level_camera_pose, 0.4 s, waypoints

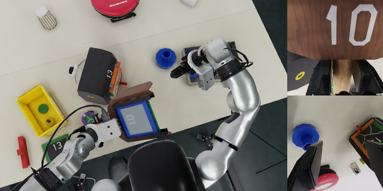R 115 783 272, -44 90 -5, -71 -38 -59, 55. L -99 786 108, 47 73 50, 36 36 -86, 22. Camera 955, 0 97 24, 100 0 0
R529696318456590495429462441055 L475697277547573550536536414022

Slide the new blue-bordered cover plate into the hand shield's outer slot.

R529696318455589495429461441056 L481710271532591525530515406000
